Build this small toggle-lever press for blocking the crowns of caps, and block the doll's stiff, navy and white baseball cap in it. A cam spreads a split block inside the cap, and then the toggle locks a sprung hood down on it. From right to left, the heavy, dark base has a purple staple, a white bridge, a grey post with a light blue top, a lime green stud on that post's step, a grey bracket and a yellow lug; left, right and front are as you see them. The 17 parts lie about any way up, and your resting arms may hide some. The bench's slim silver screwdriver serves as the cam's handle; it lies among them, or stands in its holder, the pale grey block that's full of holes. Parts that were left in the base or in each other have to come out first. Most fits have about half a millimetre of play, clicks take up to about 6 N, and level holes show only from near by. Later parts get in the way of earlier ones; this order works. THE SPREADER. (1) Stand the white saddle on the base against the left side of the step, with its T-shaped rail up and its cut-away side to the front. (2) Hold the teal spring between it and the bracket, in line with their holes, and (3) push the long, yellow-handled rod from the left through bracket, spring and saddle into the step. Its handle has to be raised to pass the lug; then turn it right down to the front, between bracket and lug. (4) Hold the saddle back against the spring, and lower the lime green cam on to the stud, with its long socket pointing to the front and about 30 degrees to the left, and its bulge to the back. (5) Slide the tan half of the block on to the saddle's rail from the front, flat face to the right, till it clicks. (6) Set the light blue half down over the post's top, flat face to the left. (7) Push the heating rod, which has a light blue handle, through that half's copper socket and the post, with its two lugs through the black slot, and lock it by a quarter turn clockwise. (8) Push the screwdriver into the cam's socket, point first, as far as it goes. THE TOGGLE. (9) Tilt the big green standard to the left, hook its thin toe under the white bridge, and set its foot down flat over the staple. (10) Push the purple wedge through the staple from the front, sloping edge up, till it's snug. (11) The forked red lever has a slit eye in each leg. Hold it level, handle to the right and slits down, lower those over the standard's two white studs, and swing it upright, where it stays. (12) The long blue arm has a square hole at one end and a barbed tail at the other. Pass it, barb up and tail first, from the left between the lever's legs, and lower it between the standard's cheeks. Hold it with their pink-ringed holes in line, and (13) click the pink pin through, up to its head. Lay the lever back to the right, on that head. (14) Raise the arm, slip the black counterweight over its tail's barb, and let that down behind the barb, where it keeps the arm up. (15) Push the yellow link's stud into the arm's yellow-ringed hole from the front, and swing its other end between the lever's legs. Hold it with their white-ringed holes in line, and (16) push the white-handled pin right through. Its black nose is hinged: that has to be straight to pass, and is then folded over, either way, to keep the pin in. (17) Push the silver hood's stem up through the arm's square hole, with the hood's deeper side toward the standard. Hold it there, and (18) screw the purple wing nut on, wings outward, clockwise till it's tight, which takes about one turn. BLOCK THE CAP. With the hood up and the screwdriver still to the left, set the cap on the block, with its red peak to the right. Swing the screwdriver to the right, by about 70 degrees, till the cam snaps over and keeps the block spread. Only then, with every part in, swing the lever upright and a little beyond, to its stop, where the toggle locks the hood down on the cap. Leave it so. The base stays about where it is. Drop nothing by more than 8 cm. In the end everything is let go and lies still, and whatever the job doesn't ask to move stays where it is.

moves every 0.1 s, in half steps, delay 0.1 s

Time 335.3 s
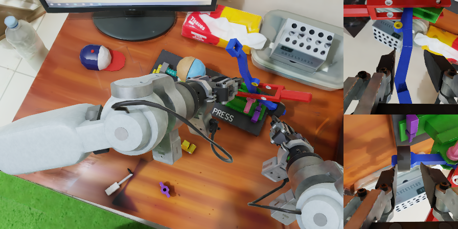C572 R564685308503569572417461540027e619590197 L536659323562561548422551537034e405642277

R507504495
R507506495
R507506497
R506504498
R504502498
hold
